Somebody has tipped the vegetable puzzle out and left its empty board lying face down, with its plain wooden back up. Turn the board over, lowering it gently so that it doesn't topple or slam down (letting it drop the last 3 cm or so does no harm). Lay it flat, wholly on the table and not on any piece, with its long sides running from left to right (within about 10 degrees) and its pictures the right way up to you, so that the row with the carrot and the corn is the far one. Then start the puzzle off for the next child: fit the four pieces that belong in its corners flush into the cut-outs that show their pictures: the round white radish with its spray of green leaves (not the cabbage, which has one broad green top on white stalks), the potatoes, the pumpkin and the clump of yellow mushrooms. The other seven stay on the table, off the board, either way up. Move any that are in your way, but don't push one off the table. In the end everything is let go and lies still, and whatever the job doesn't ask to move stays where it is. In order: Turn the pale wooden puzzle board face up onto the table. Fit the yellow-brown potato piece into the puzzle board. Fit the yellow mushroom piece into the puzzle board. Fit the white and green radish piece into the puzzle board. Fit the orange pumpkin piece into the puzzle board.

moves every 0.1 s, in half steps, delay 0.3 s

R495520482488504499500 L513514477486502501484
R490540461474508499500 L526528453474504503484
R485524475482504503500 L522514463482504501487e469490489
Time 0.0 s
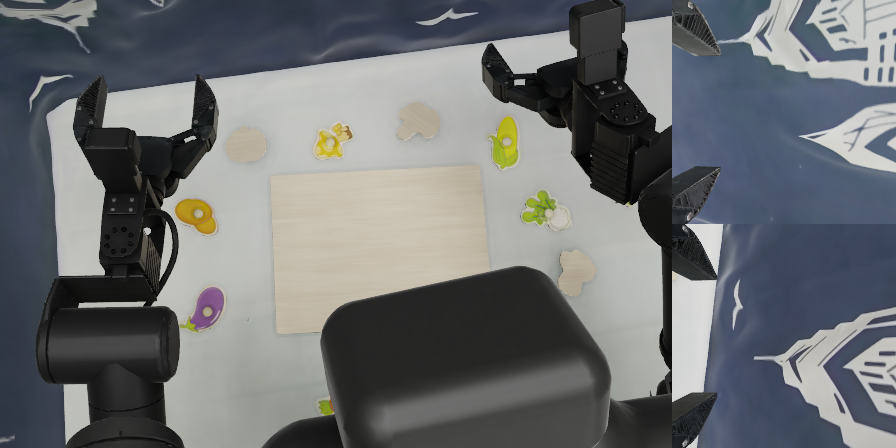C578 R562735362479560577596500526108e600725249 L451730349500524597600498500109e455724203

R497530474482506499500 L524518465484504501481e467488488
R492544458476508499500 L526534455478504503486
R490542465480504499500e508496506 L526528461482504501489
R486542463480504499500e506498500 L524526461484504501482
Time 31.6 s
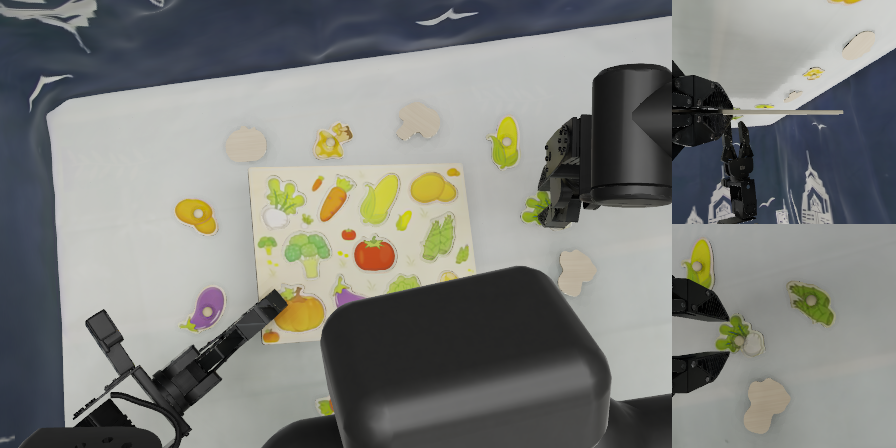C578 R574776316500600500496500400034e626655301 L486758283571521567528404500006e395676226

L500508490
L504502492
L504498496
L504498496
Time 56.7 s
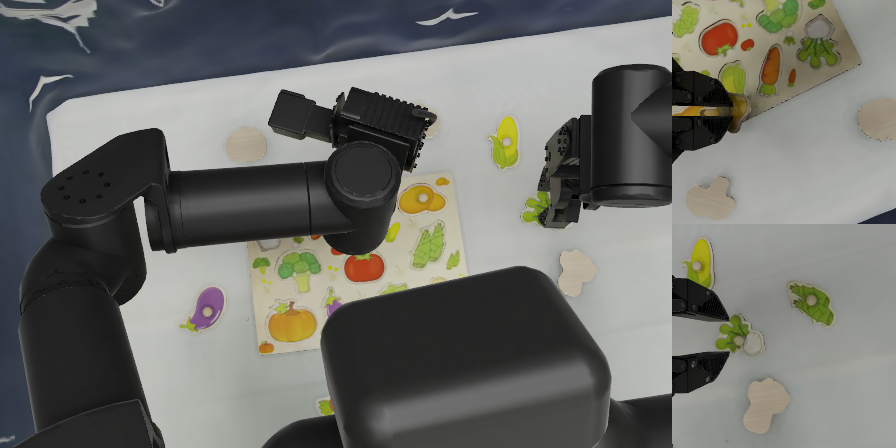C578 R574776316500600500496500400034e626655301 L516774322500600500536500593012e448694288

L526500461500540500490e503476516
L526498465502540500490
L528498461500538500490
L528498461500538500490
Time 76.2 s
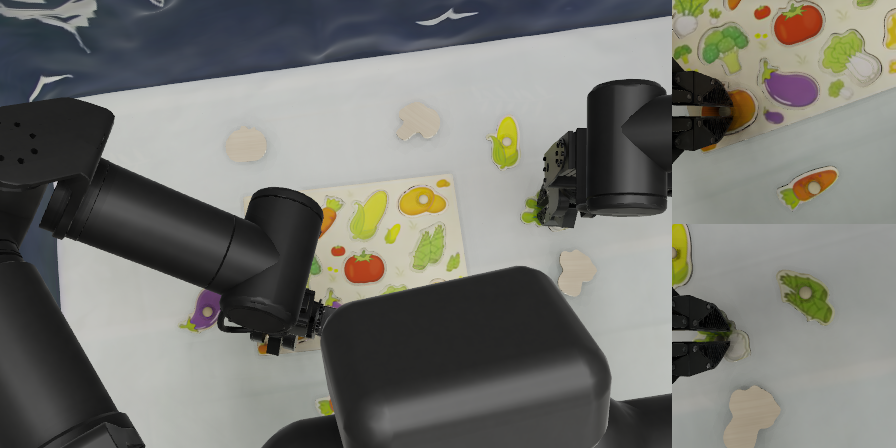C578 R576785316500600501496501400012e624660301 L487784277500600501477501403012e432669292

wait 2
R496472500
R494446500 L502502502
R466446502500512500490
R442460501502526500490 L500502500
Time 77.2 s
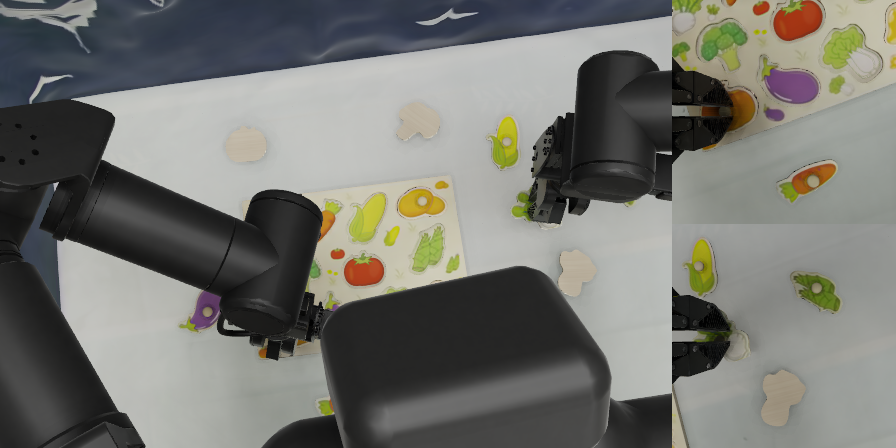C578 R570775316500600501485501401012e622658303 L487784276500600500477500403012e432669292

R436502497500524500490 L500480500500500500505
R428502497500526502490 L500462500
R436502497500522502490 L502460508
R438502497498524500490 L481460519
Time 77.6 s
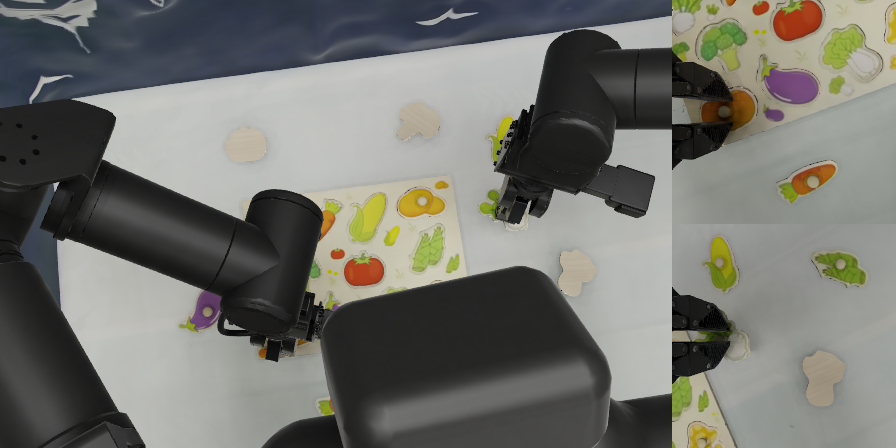C578 R559775315501600501468501405012e615662307 L487784275500600499478499403025e432668292

R430502495498528500490 L461456526
R436502497500522500490 L457460528
R442502495500522500490 L451476530
R438502495500524500490e466526506 L438488533
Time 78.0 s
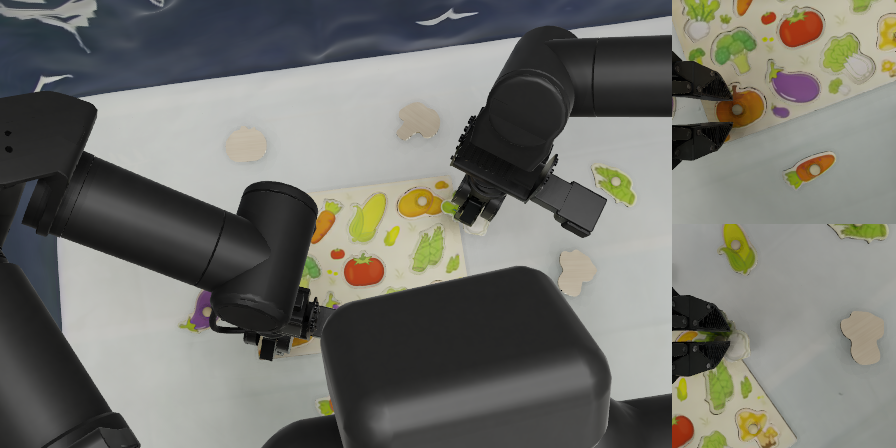C578 R545775314500600500450500413012e607665311 L485776276500600499477499403026e428663291

R436502493500524500490e466528504 L430490535
R432502491498526502490 L430490533
R432502491500524500490 L430490535
R434502493500524500490 L430492533
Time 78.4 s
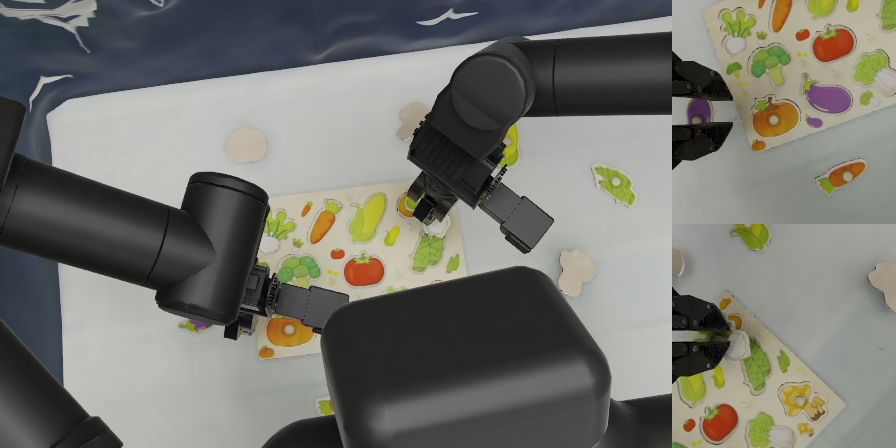C578 R533775314501600501435501424012e599669313 L475772282501600499477499403026e419652285

R432500491498524502490 L430492537
R434500493500526500490 L428492537
R434500491500524500490 L430490537
R432502489498524502490 L428490537e470478453
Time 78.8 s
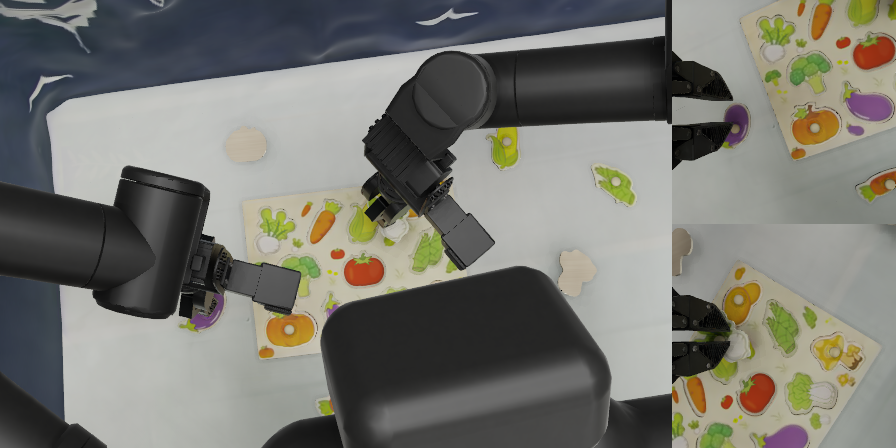C578 R520775313500600501422501438012e592673314 L462771288501600499476499403026e412643278

R432502491498526502490 L428490539e468486450
R432500491500524500490 L432492537
R432500489500524500490 L432492537
R428500489498526502490 L430492537
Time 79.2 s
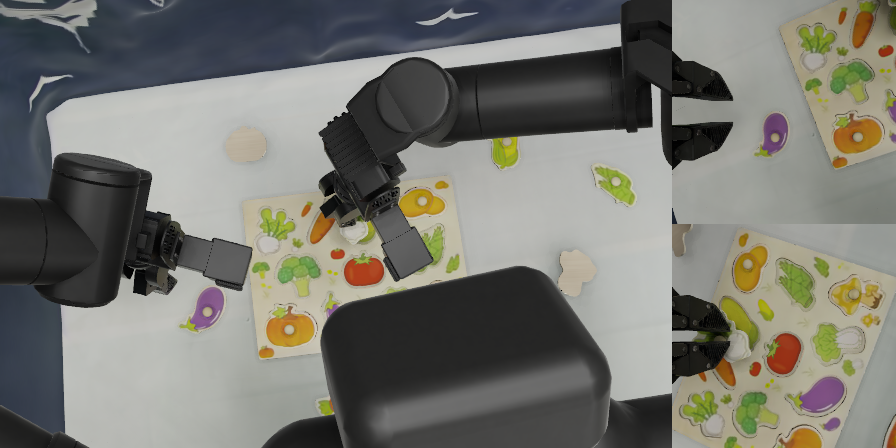C578 R507775313500600501411501454012e584677313 L449769294500600499476499403026e407637270

R434500489498524502490 L432492535e474508455
R440502491500522502490 L447492530e472518457
R446506489500520500490e463532482 L465494522
R456506490498518500490e467532480 L475494521
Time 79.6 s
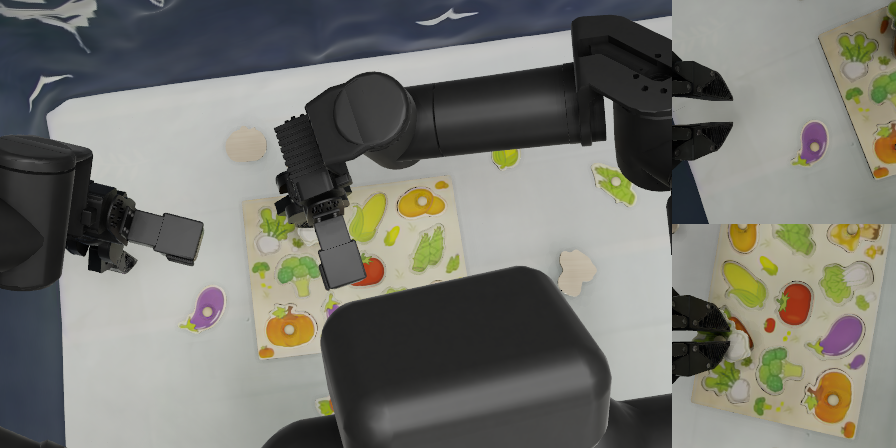C578 R494775312501600501404501472012e575681312 L435768301500600499476499403026e403635263

R462504490498514502490 L475494515
R474502495500510502490 L482496509e483520473
R484508495 L492498508e483526471
R492514496 L500500504
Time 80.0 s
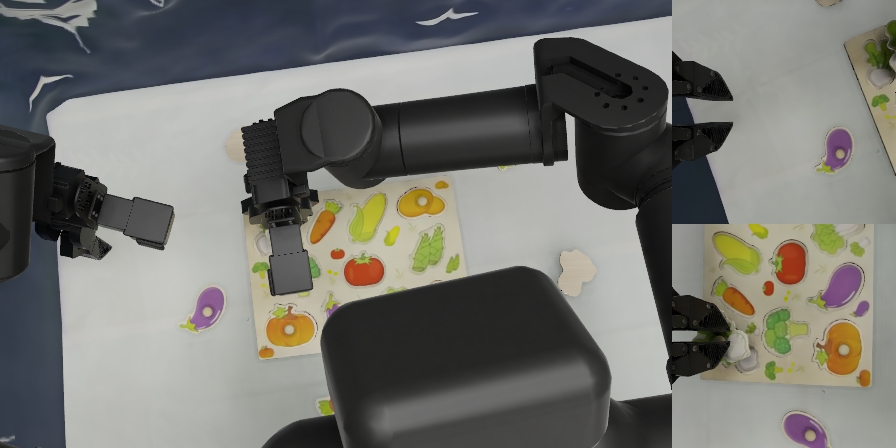C578 R484776311501600501401501486012e568686309 L428767304500600499477499403026e400638258

R494516496
R494516496
R492516496 Le491516484
R492516496e491518488 Le489520481
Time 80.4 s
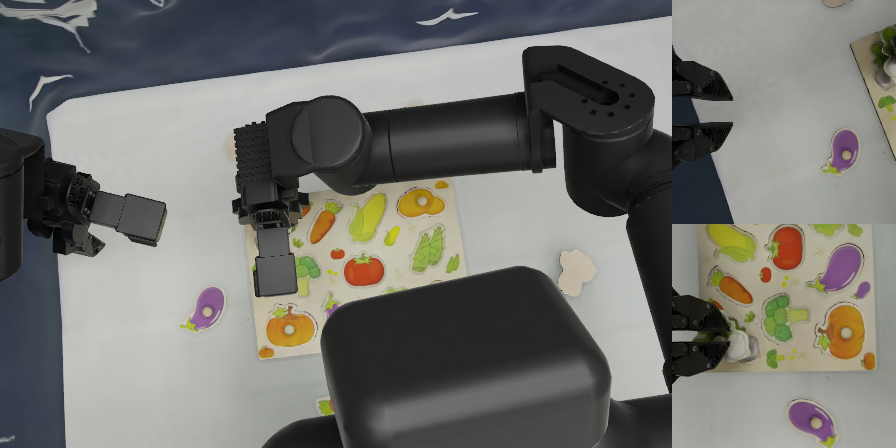C578 R482777311500600501401500490012e566688308 L427767305500600500477500403026e398641254

R494512496e492518490
R496504494
R496500496
R496500496
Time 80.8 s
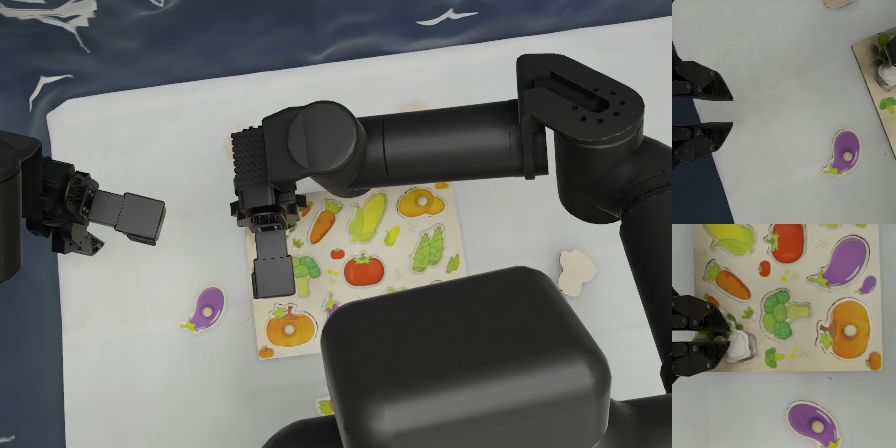C578 R481781311500600501401500489012e565690307 L427767305500600500478500403026e397643252

R496500496
R496498496
hold
hold
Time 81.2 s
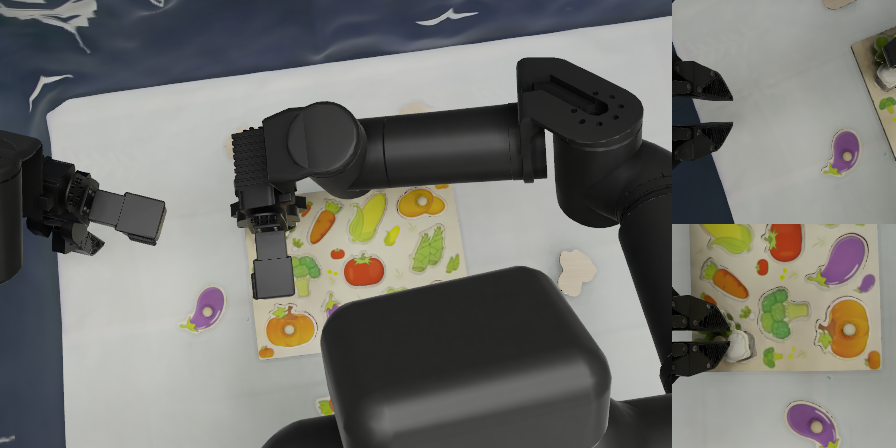C578 R481781311500600501401500489012e564691306 L427767305500600500477500403026e396643252

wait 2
R500502496498498500490
R502506494498496500490
R500506498
R502508498
R500508500
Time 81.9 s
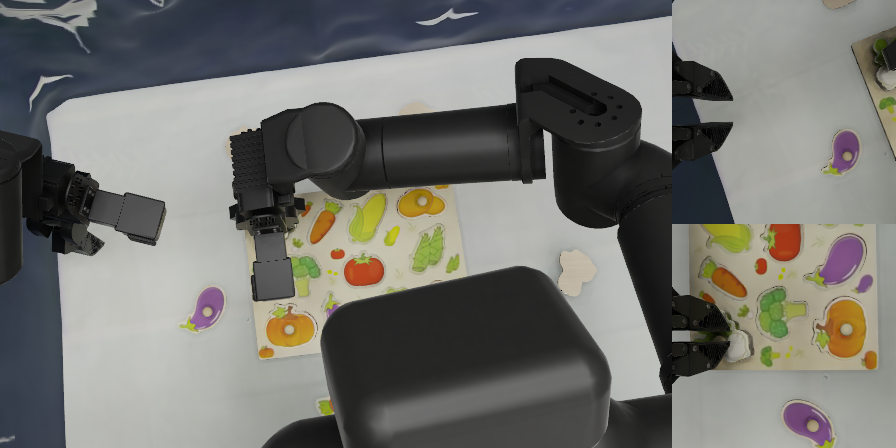C578 R481781310500600500401500488012e564691306 L427767305500600500477500403026e396643252

R502508500
R502508500
R502508500e500514492
R502508500e498514490
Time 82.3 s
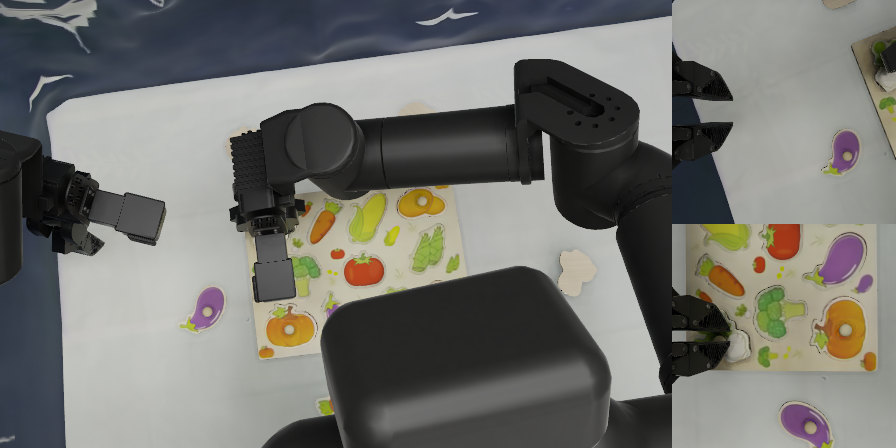C578 R480782310500600500401500487012e564691306 L427767305500600500477500403026e396643252

R500508498
R500506502
R500504502
hold
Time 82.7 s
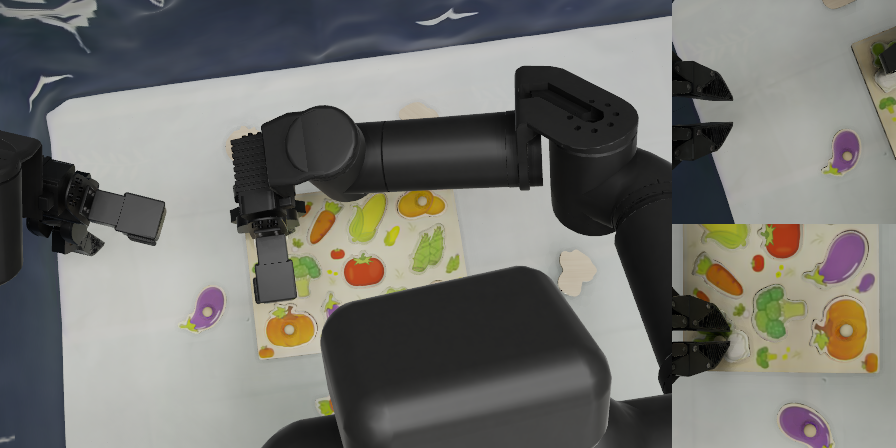C578 R481783309500600500401500487012e564693305 L427767305500600500477500403026e396643252

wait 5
R502504500
R504506500
R504506500
R504506500
R504504500
R504504500
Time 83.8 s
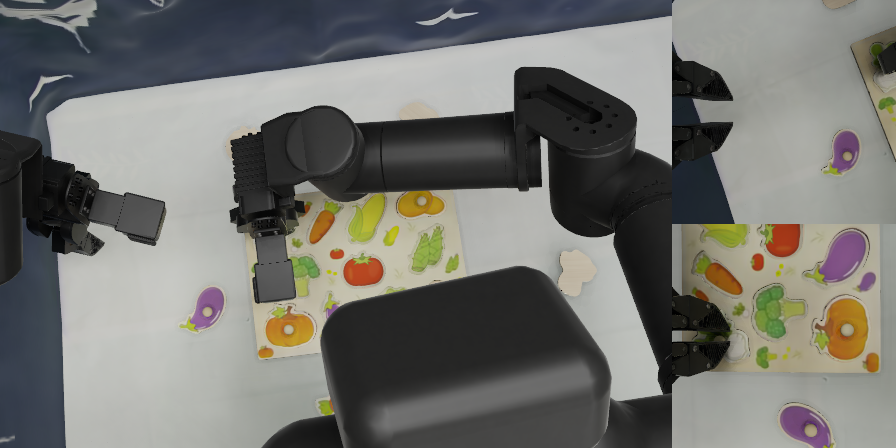C578 R480784310499600500401499487012e564693305 L427767305500600500477500403026e396643252

R504504500
R504502500
R504502500
R504502500
R504502500
R504502500
R504502500
R504502500
R504502500
R504502500
R502500500
R500498502
R500496502
R500494502
R500490502
R500488502
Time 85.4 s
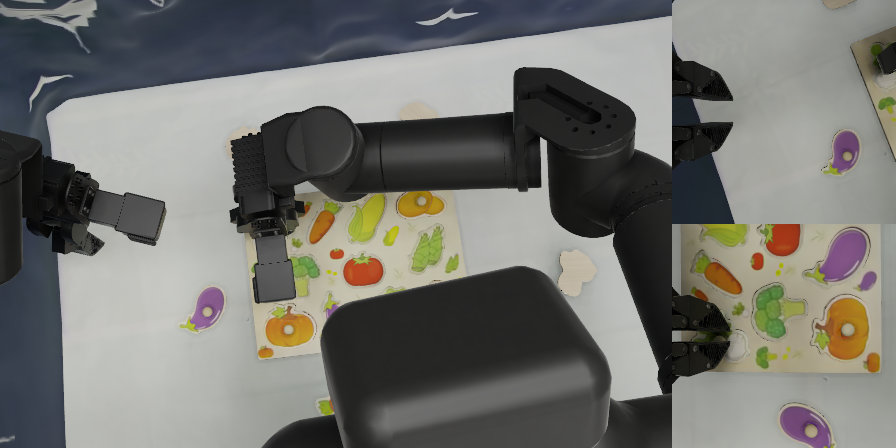C578 R480784310499600500401499487012e564693304 L427767305500600500477500403026e396643252

R498484502
R496480502
R496484502
R496490502e500506496
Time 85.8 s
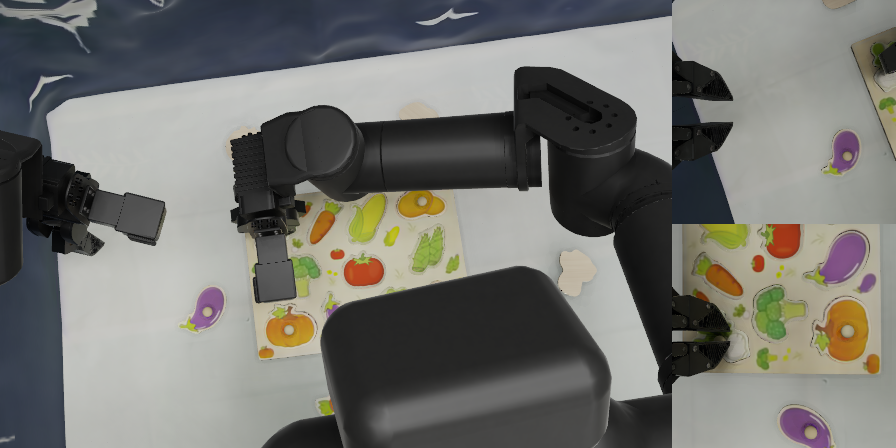C578 R481784310500600500401500487012e564693305 L427767305500600500477500403026e396643252

R496496502e500508496
R496500500
R496498502
R494496500
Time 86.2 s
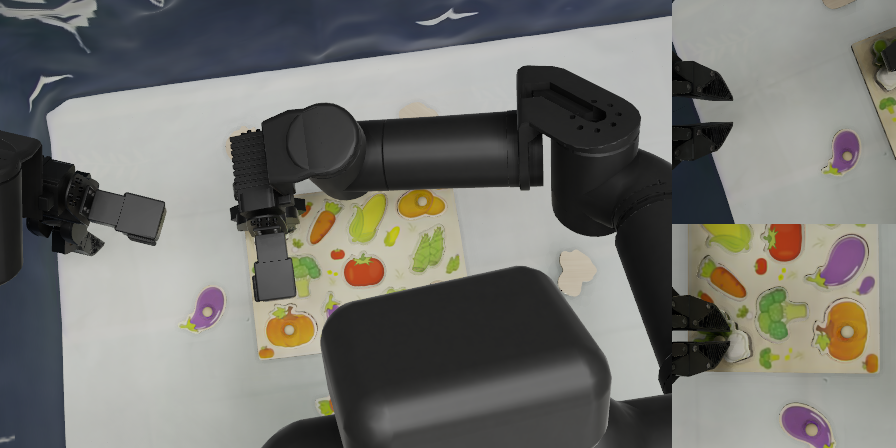C578 R481782310500600500401500487012e564693305 L427767305500600500477500403026e396643252

R494494500
R494494500
R494494500
R494494500
R494494500
R496496500
R498496500
hold
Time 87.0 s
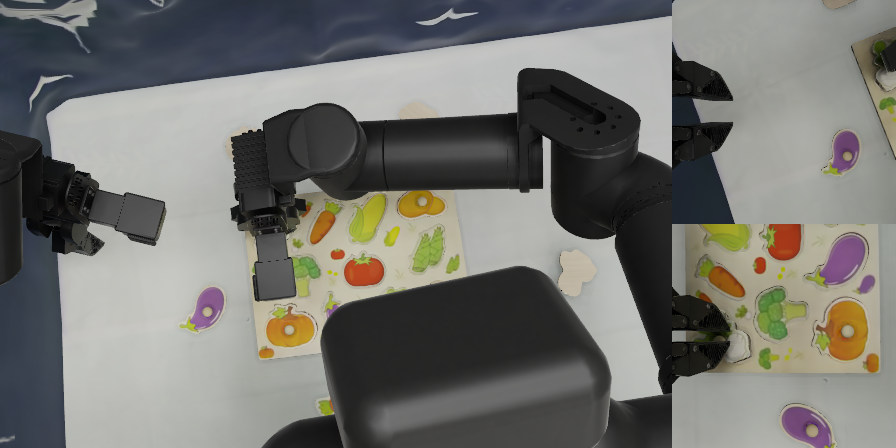C578 R481783310500600500401500488012e564694304 L427767305500600500477500403026e396643252

hold
hold
hold
R504504498
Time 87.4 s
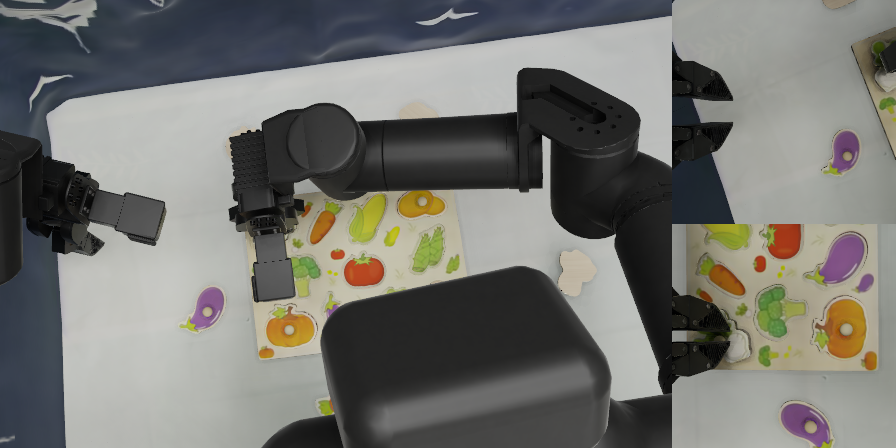C578 R480782310500600500401500487012e564693304 L427767305500600500477500403026e396643252

R506506494502502498490
R506508494
R504510494
R502510498
R502510498
R500506496
R500504496
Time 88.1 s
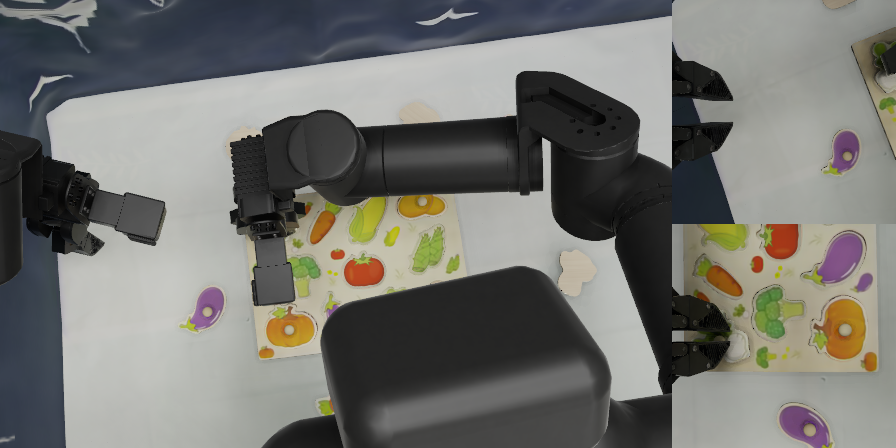C578 R481783309500600501401501488012e564694304 L427767305500600500477500403026e396643252

R500504496
R500504496
R500504496
R500502496
hold
R500502496
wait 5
R502502496
R500502492
R500502490
R503502488
R502504490
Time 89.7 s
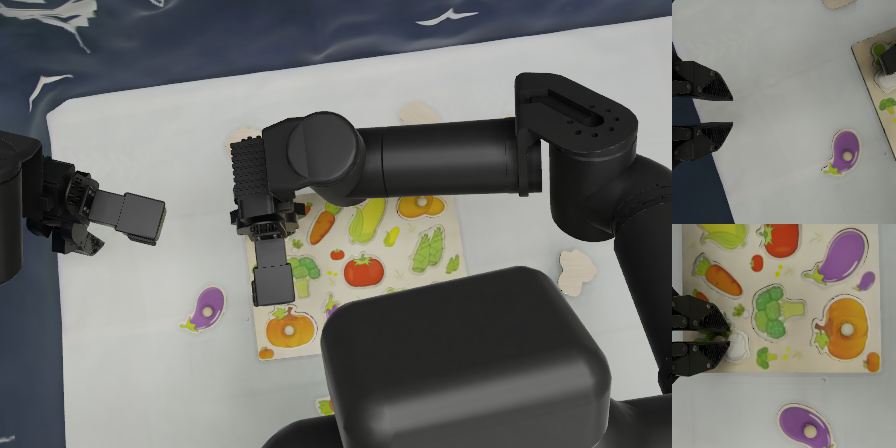C578 R481784309500600501401500488012e564694304 L427767305500600500477500403026e396643252

R504502496
R504502500
R504502500
R504502500
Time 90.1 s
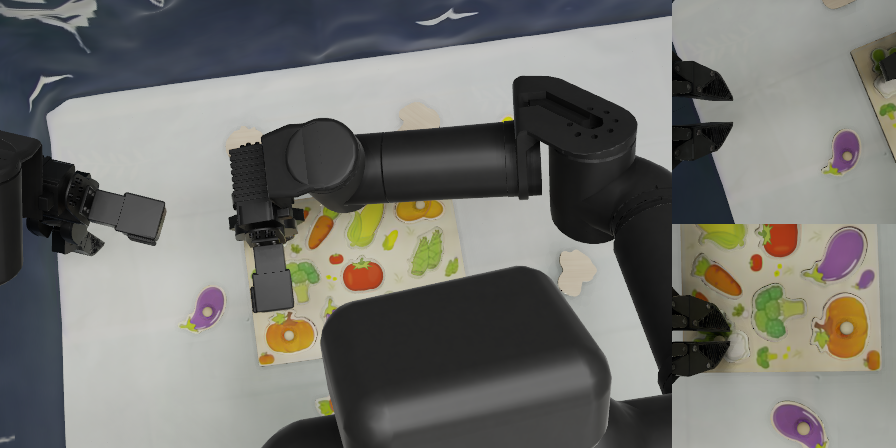C578 R480784308500600501401500488012e564695303 L427767305500600500477500403026e396643252

R504502500
R504502500
R504502500
R504502500
R504502500
R504502500
R504502500
R504502500
R502500500
R498498502
R500496502
R500494502
R500492502
R500488504
R498484506
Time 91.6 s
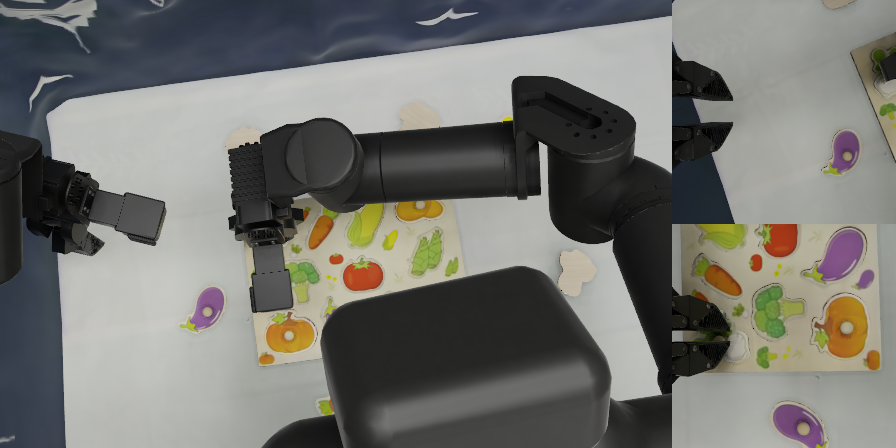C578 R480784307501600501401501488012e564695303 L427767305500600500477500403026e396643252

R498480508
R498484508
R498490508
R498496508
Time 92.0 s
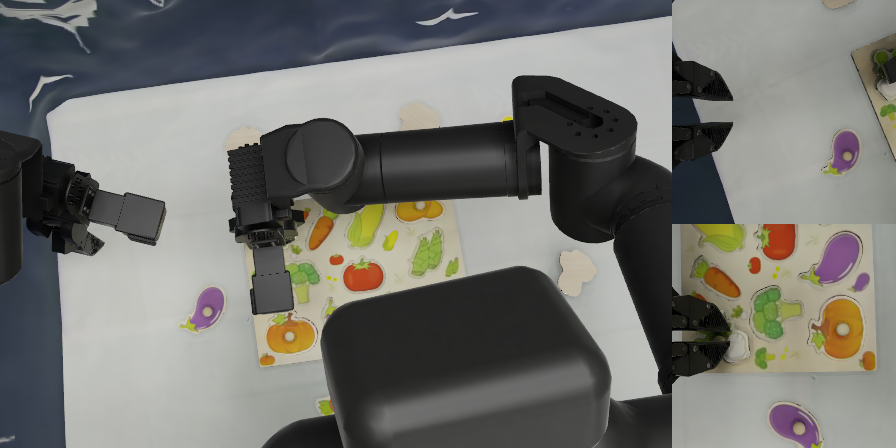C578 R481782306501600500401501487012e564695304 L427767305500600500477500403026e396643252

R498498508
R498498508
R498496508
R496496506
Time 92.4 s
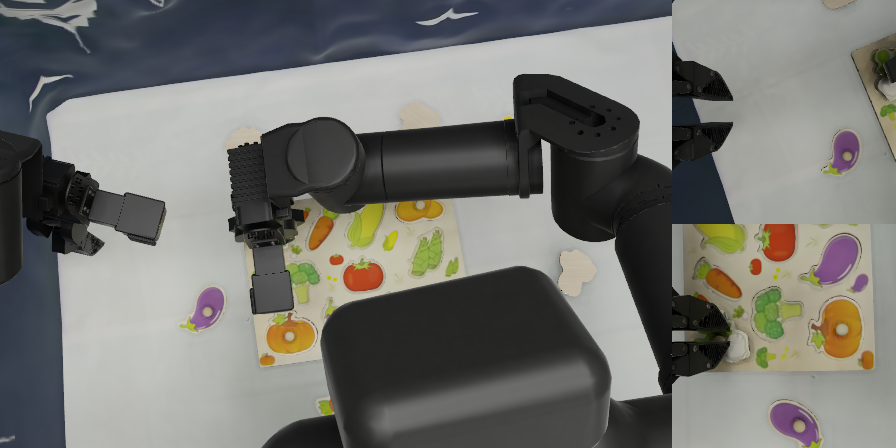C578 R481782307501600500401501488012e564694304 L427767305500600500477500403026e396643252

R496496506
R496496506
R496496504
R498496502
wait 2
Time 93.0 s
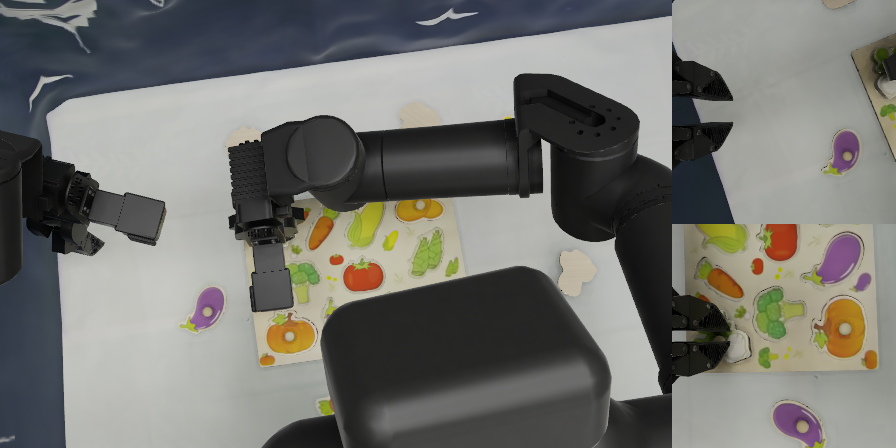C578 R481782307501600501401501488012e564694304 L427767305500600500477500403026e396643252

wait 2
R500502496500498500490
R502504490
R503506484498496500490
R505506488
R504512494
R502516496
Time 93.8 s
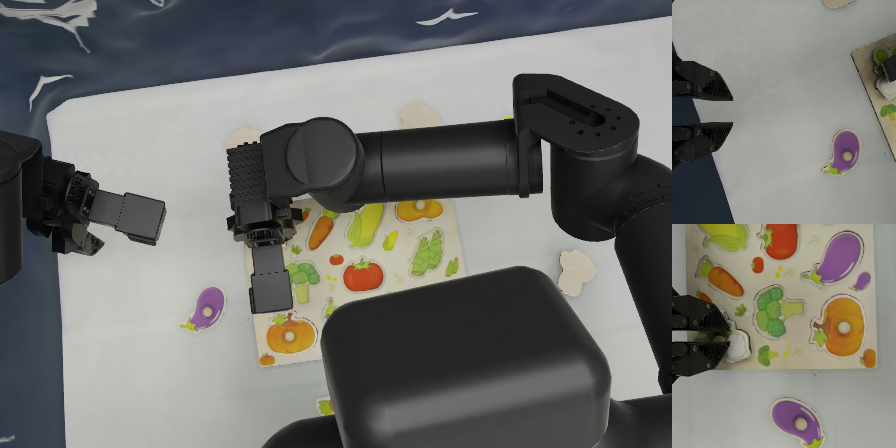C578 R480781307500600501401500487012e564694304 L427767305500600500477500403026e396643252

R504514498
R500506496
R500504496
R500504498
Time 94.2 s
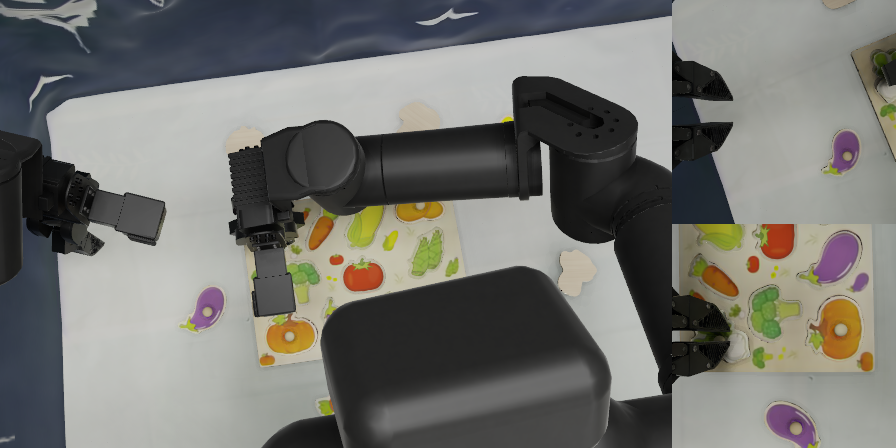C578 R480783306500600500401500486012e564695303 L427767305500600500477500403026e396643252

R500504498
R500504498
R502504498
R502504498
R502504498
R502504498
R502504498
R502502498
R502502498
R502502498
R502502494
R502504492
R504504490
R505502488
R504502490
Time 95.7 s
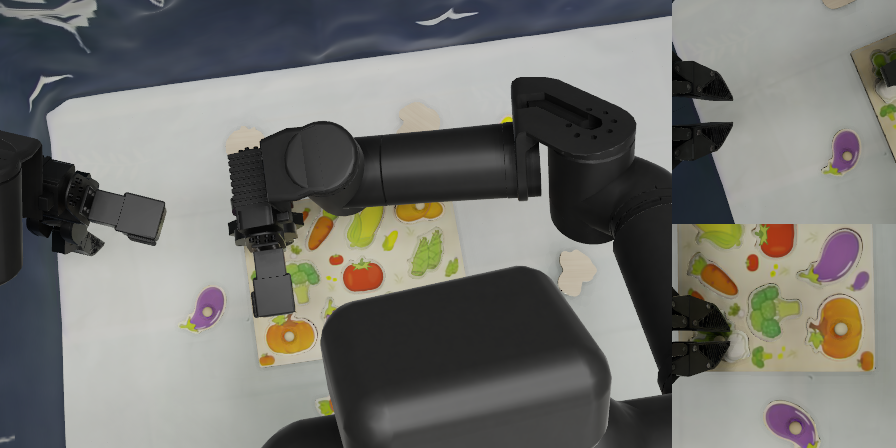C578 R480783306500600500401500486012e564695303 L427767305500600500477500403026e396643252

R504504494
R504502496
R504502496
R504502496
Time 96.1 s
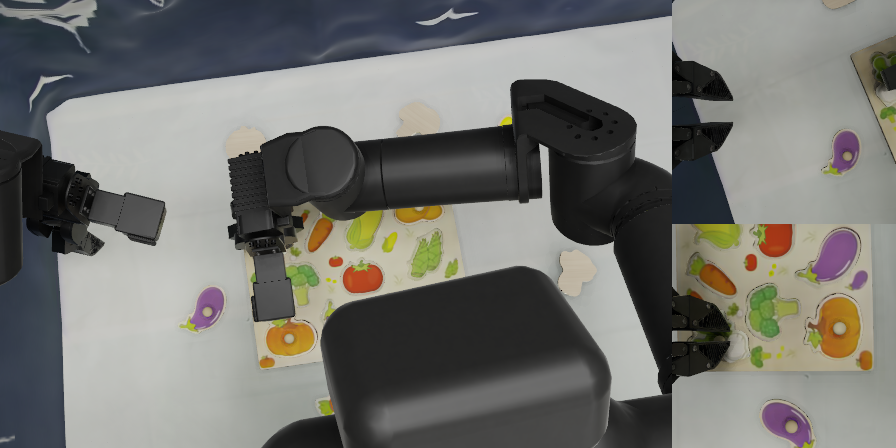C578 R480783305500600500401500486012e564695303 L427767305500600500477500403026e396643252

R504502496
R504502496
R504502496
R504502496
R504502496
R504502496
R504502496
R504502496
R506502494
R506502490
R506502490
R508504490
R506502492
R506502494
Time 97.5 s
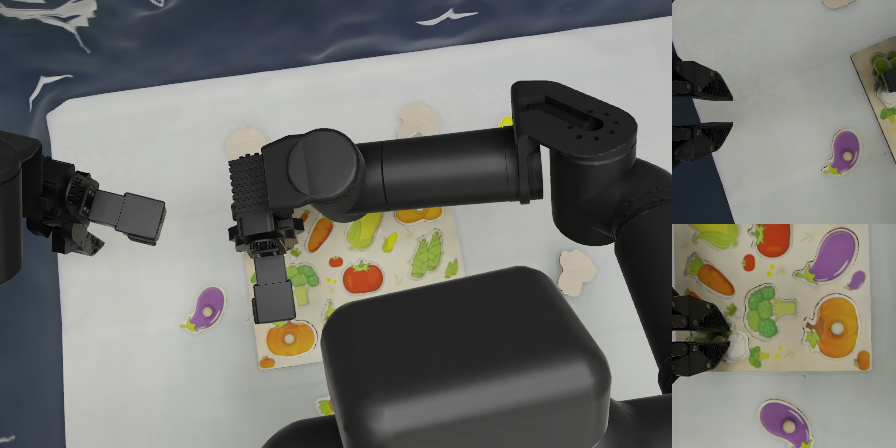C578 R480783304500600500401500486012e565696303 L427767305500600500477500403026e396643252

R506502496
R506502496
R506502498
R506502498
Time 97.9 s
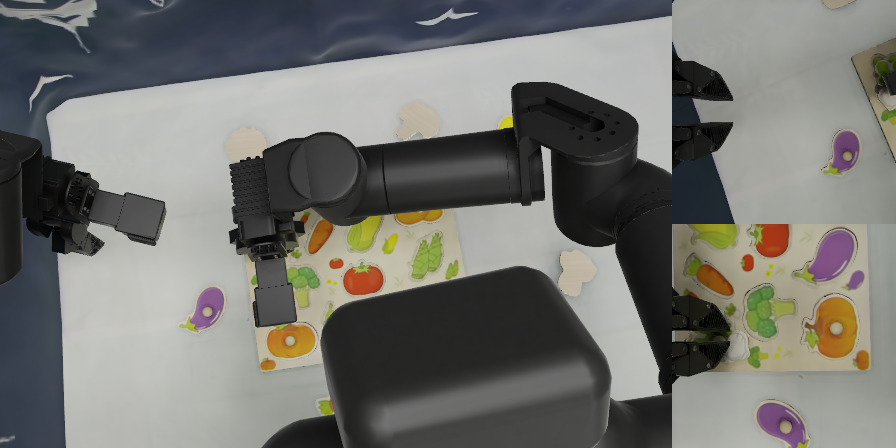C578 R481783303500600500401500486012e565696303 L427767305500600500477500403026e396643252

R506502498
R504502498
R504502500
R504502500
R504502500
R504502500
R504502500
R504502500
R504502500
R504502500
R502502498
hold
R500502496
R498502496
R498502496
R500502496
R500502496
R498502496
R498502496
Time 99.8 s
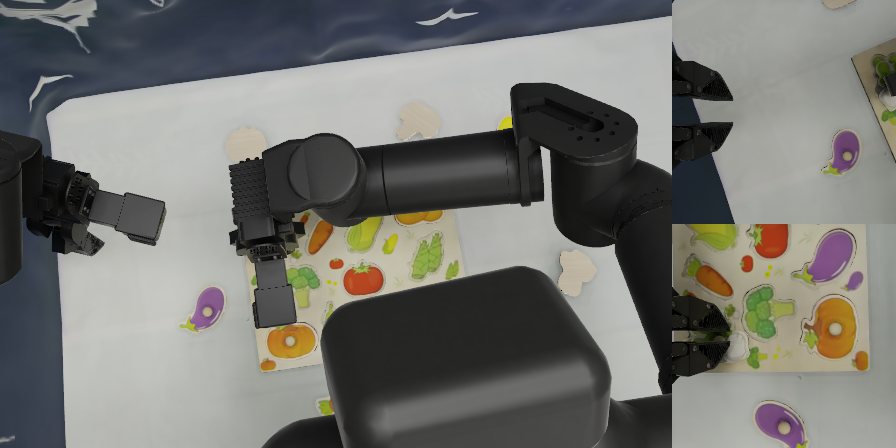C578 R481783303500600500401500486012e565696303 L427767305500600500477500403026e396643252

R500502496
R500502496
R498502496
R498502496
R500502496
R500502496
R498502496
R498502496
R500502492500498500490
R500502490
R501502488
R500502490
R500502492
R500502494
R500502496
R500502496
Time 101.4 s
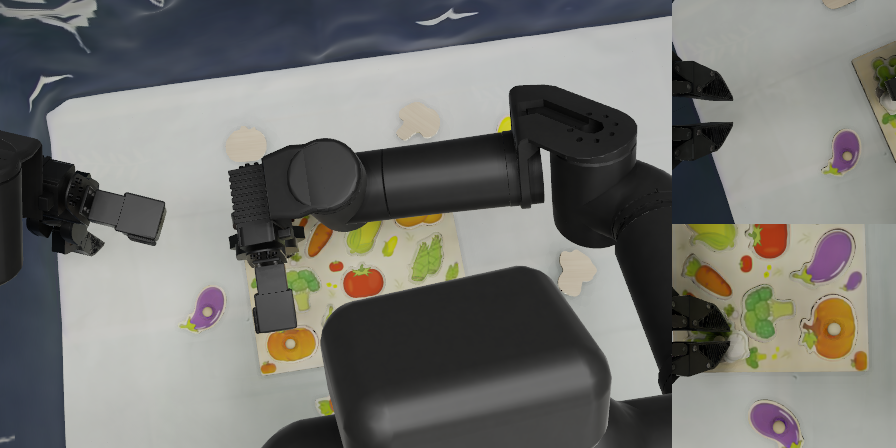C578 R481783301500600501401500485012e565696303 L427767305500600500477500403026e396643252

R500502496
R500502496
R500502496
R500502496
R500502496
R500502496
R500502496
R500502496
R500502496
R500500500
R498498502
R498496502
R498494502
R498492502
R498488502
R496482504
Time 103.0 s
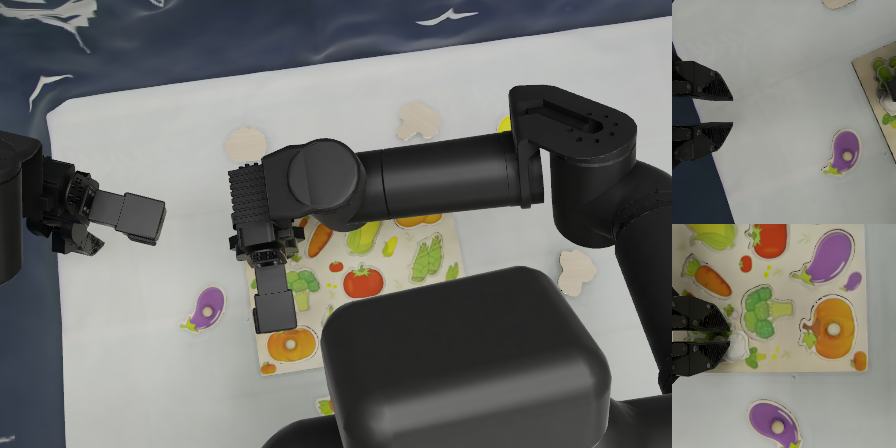C578 R481783301501600500401501485012e565696303 L427767305500600500477500403026e396643252

R494480506
R492484508
R492488506
R494494506
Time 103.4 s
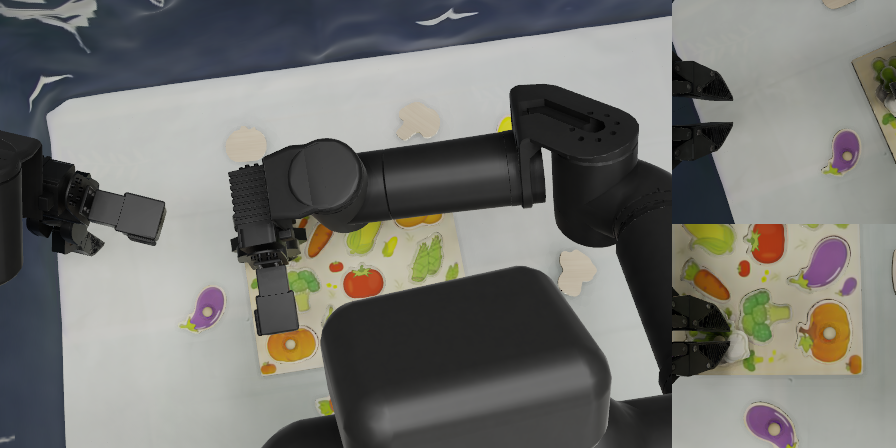C578 R482782300502600500401502485012e565696303 L427767305500600500477500403026e396643252

R494498506
R494496506
R494496506
R494494506
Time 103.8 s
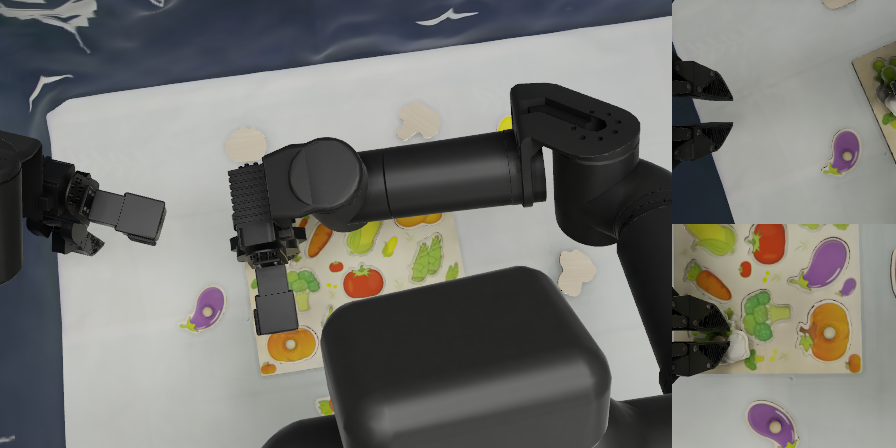C578 R481782301501600500401501485012e566696303 L427767305500600500477500403026e396643252

R492494506
R492494506
R492494506e502506496
R494494504e502506496
R496496498
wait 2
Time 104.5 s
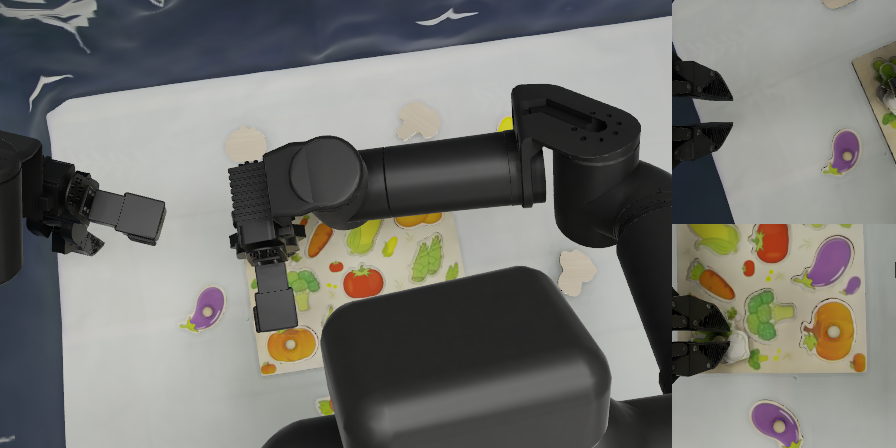C578 R481782301501600500401501485012e566696303 L427767305500600500477500403026e396643252

hold
R498502496500498500490
R498506490500496500490
R500506490
R500506494
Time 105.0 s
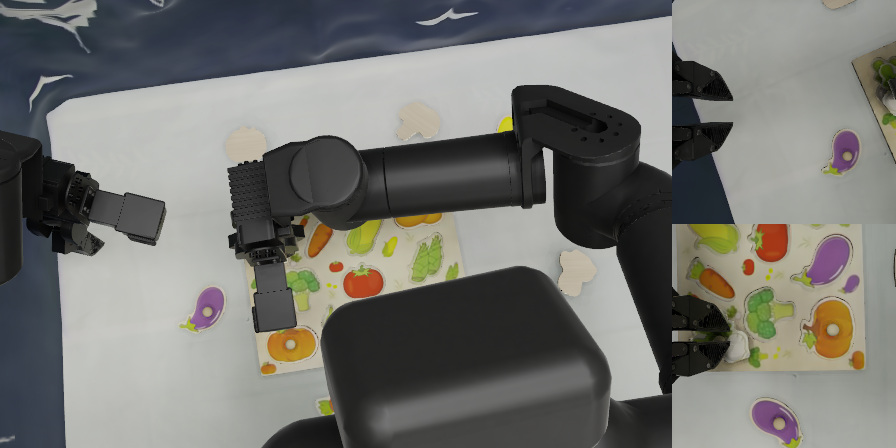C578 R481781301501600500401501485012e566696303 L427767305500600500477500403026e396643252

R500508498
R500510500
R502510500
R500506500
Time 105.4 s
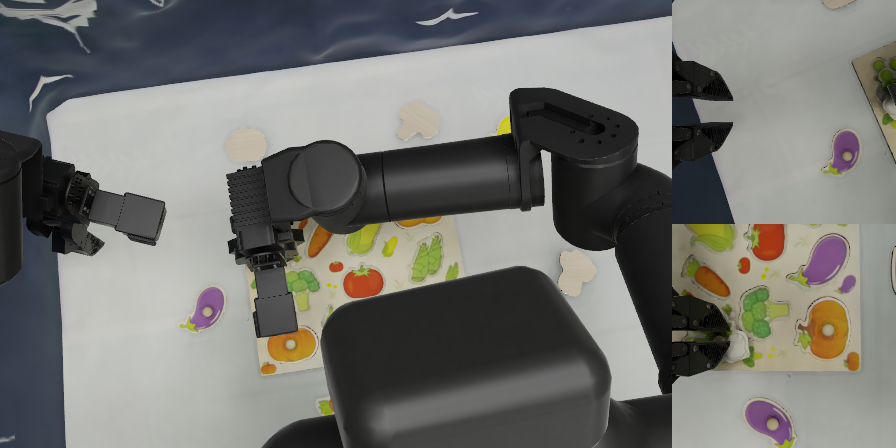C578 R480782300500600500401500484012e565697302 L427767305500600500477500403026e396643252

hold
hold
hold
hold
